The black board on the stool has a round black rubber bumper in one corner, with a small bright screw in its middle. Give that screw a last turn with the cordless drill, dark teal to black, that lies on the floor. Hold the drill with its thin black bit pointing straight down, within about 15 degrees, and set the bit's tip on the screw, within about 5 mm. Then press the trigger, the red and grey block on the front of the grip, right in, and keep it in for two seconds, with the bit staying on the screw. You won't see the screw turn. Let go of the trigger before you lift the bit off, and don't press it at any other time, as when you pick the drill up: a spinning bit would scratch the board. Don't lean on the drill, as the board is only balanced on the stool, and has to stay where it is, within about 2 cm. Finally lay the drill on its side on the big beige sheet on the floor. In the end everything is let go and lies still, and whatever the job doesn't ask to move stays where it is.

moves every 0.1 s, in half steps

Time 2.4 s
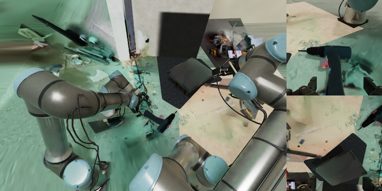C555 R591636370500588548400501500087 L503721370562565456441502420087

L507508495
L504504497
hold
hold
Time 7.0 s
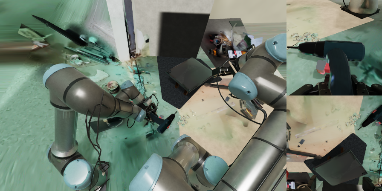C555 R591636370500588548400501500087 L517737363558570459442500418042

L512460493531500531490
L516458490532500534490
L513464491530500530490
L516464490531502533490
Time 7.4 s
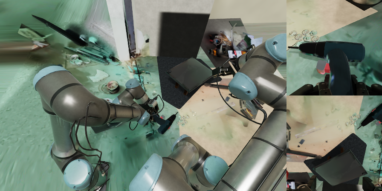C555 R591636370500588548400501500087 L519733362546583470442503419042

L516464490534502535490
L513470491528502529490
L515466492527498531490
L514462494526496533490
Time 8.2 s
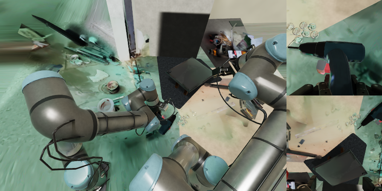C555 R591636370500588548400501500087 L520725359521597487445501417042

L502460501488466514490
L500462500482460509490
L497462501476454504490
L497460501472448502490
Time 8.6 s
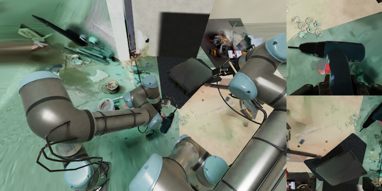C555 R591636370500588548400501500087 L520722359518597484459492409042

L496460500470446498490
L496460500468444497490
L495460502469444496490
L495458502467444495490
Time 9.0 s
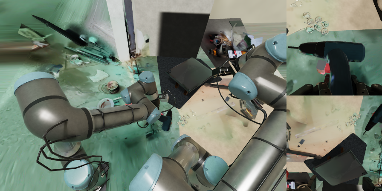C555 R591636370500588548400501500087 L519718359523594476481480404042

L495458502467444495490
L496458503468444493490
L496458503466444492490
L496458503467444490490
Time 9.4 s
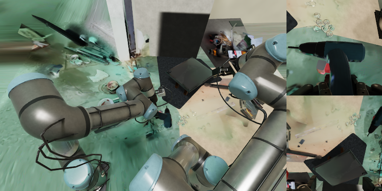C555 R591636370500588548400501500087 L518713359531590469503467406042

L495458502467444490490
L495458502466446488490
L495458502466446488490
L495458502467446486490
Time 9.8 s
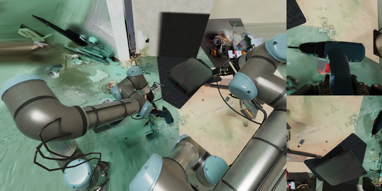C555 R591636370500588548400501500087 L517709359542584465523453414042

L495458502468446484490
L495456502469446482490
L492452503477446480490
L492450503486448478490
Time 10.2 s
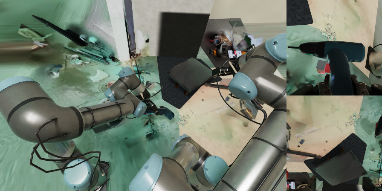C555 R591636370500588548400501500087 L516704359555576466537442428042

L492456503494456481490
L495466502498470486490
L497476501498482490490
L499484502499490493490
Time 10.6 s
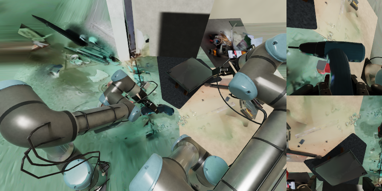C555 R591636370500588548400501500087 L516701359564572474544438435042

L501490503500496496490
L501492503
L501494503
L502494501
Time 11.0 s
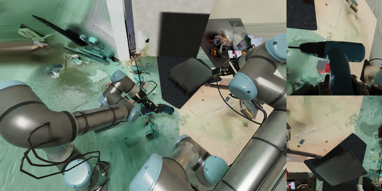C555 R591636370500588548400501500087 L516700359565572474544437436042

L502496501
hold
hold
hold
L497488501502486496490
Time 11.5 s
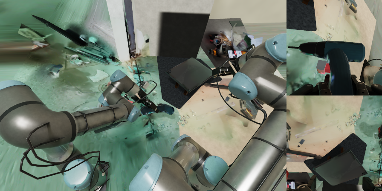C555 R591636370500588548400501500087 L516699359566571475544437436042

L493476501503474490490
L493476501503472490490
L490468502504466487490
L490464502505462485490
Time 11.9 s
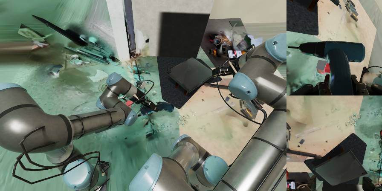C555 R591636370500588548400501500087 L515696359571569483548436440042

L493470501504470488490
L496480500503478490490
L497488501503488495490
L498496499501494498490
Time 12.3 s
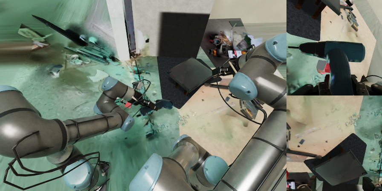C555 R591636370500588548400501500087 L514693359575565492551434444042

hold
hold
hold
hold
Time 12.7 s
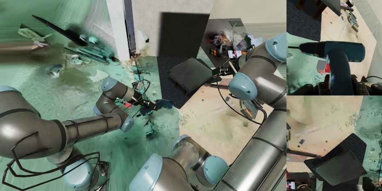C555 R591636370500588548400501500087 L514693359575566493552435445042

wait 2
L505494507499498497490
L521478526495494493490
L541452556487488485490
L564424592479480474490
L580398627472474466490
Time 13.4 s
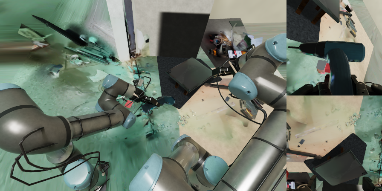C555 R591636370500588548400501500087 L517690363578562493551431449042

L590378656465470458490
L589364680459468453490
L582360695453470450490
L565366702451474449490
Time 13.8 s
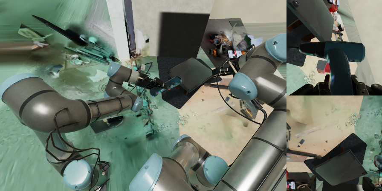C555 R591636370500588548400501500087 L528675382588547496543416466042

L546378699451480449490
L525396689452486452490
L504416672455492455490
L488438650459498462490
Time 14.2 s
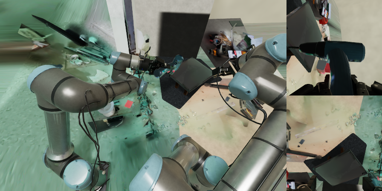C555 R591636370500588548400501500087 L534660406596526496526404488042

L478456625464500469490
L474474599471502477490
L477486569479502483490
L482494545487502489490
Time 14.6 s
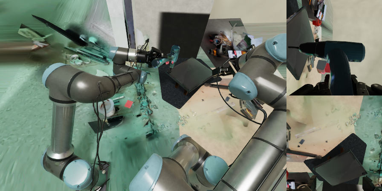C555 R591636370500588548400501500087 L532654421599513493513401503042

L488498525494502495490
L493500514
L495500506
L498502504
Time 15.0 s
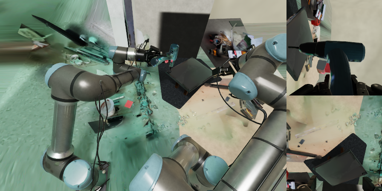C555 R591636370500588548400501500087 L531654423599511493511401505042

L498502504
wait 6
R497502501499500502500
R487510505497502510500
R471520508496506522500
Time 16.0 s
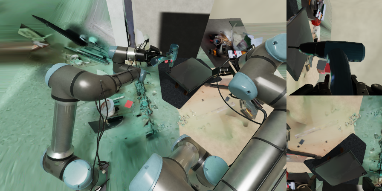C555 R591636370500588548400499500087 L531654424599511492511401505042

R451532514492512538500
R429540518489518555500
R407548521482524572500
R387550522475530586500
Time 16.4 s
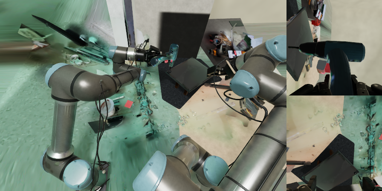C555 R583641372484588544403479507087 L531654424599511492511401505042

R368546524466536599500
R356538525457544610500
R347524525445552620500
R345510528435558626500
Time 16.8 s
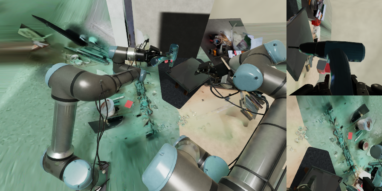C555 R569646375457582537419446525087 L531654424599511493511401505042

R348492532422564631500
R355476540408566635500
R371464550397570636500
R389454561383570636500
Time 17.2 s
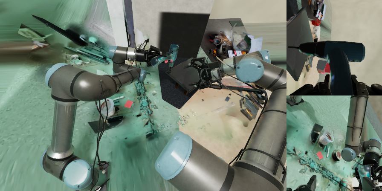C555 R548644379422555529476431568087 L531654424599511492511401505042

R410452574374570634500
R432454589366568632500
R454462602358566629500
R475478613354564624500
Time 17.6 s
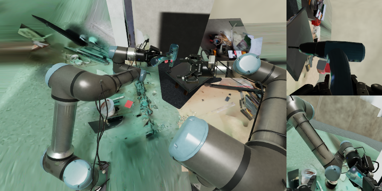C555 R539639389408523532528479594087 L531654424599511492511401505042

R492496619352562619500
R507518622355558613500
R519538619357554608500
R525560613364550600500
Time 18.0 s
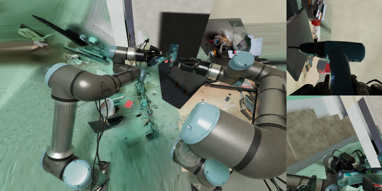C555 R539639403412503548543551575087 L531654424599511492511401505042

R529576604370548592500
R531586591379544583500
R529592577390540573500
R526590564402534563500
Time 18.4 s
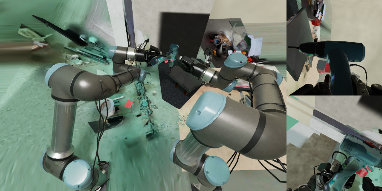C555 R542649414423501563526592530087 L531654424599511492511401505042

R523582549419530551500
R517570537435524541500
R512552526455516529500
R508534515471510519500
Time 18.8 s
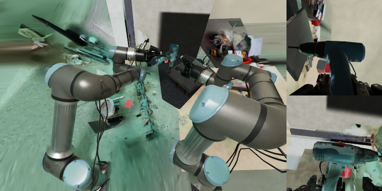C555 R544656419429507570511599501087 L531654424599511492511401505042

R505520509484506510500
R503512504491504505500
R501506503
hold
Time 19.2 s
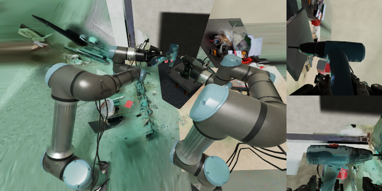C555 R545659420430509571506600494087 L531654424599511492511401505042

hold
hold
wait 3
R496502504 L500504500
R492508507 L500508500
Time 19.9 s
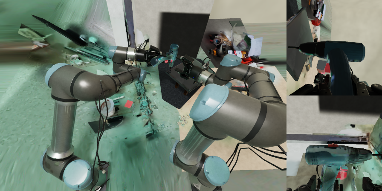C555 R545659420430509571506600494087 L531654424599511492511401505042

R485512517500498500500 L502514505
R481514524 L504520511
R481512524 L504522511
R480510528500496500500 L505522513
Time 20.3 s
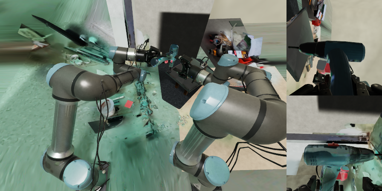C555 R543661423430509571506600494087 L531656424599511492511401505042

R478508527 L504522515
R478508527 L504520515
R479506525 L503518513
R477506524 L502516510
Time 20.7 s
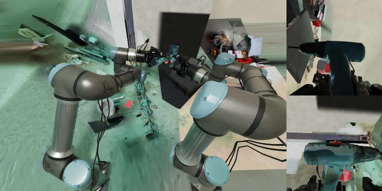C555 R540662426429509570507600494087 L531658426599511492511401505042

R478506522 L501516507
R480506519500498500500 L502514505
R482506518 L500512504
R483506516 L500510504
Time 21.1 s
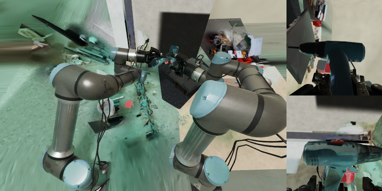C555 R537662428428509569507600494087 L532659426599511492511401505042

R486506515 L501510503
R487506513 L501508503
R488506512 L499508502
R488504510 L499506502
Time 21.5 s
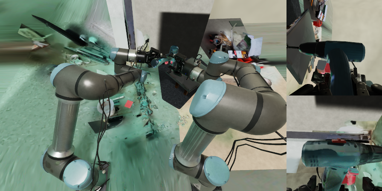C555 R536663430428509569507600494087 L532660426599511492511401505042

R491504509 L499506502
R491502509 L499504502
R492502507
R494502508
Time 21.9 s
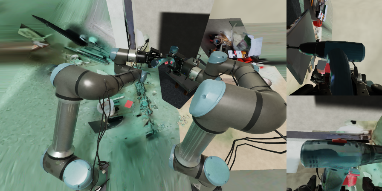C555 R535663431428509569507600494087 L532660427599511492511401505042

R494502508
R495502506
R495502506
R495502506 L500502500
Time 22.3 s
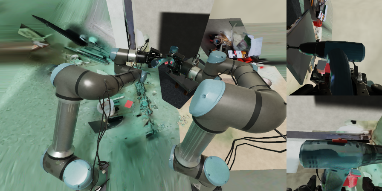C555 R534664432428509569507600494087 L532660427599511492511401505042

R495502506
R495500506
R495500506
R495500506
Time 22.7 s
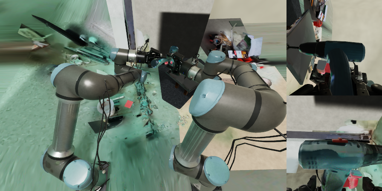C555 R533664432428509569507600494087 L532661427599511492511401505042

R495500506
R495502506
R496502504
R496502503
